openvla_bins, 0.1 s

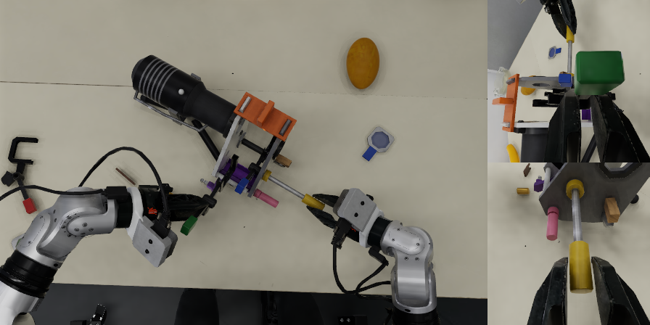R 123 70 743, -76 -33 56, 52 -83 22, 16. L -65 67 654, 86 2 51, -35 75 57, 8. Camera 840, 0 -25 -97

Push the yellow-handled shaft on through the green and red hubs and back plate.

128 128 128 128 129 128 0 128 128 128 128 128 128 0
